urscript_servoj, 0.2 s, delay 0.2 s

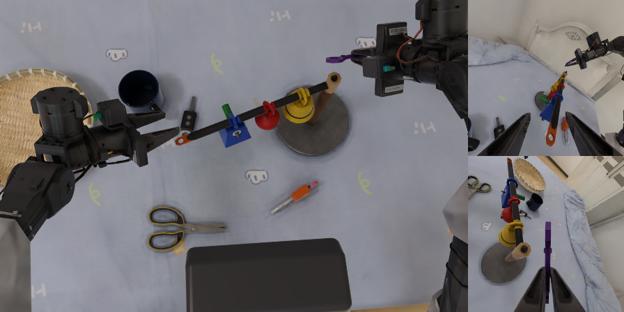R joints 8 116 -139 59 19 -86, 500 -210 291, 49 45 -75, 83 3 56, 6. L joints -11 96 -73 2 -46 6, 409 131 269, 34 -84 -43, -73 -53 44, 48. Camera 168 32 1002, 23 -2 -97, -8 -100 0
servoj([0.1444, 2.0259, -2.4332, 1.0380, 0.3357, -1.5070]) # right
rq_move(238) # right
servoj([-0.1983, 1.6677, -1.2759, 0.0412, -0.8093, 0.1045]) # left
rq_move(126) # left

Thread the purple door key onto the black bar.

servoj([0.2767, 2.0371, -2.3957, 0.8525, 0.2371, -1.2988]) # right
rq_move(255) # right
servoj([-0.2806, 1.7248, -1.3391, -0.1538, -0.7214, -0.0145]) # left
rq_move(125) # left
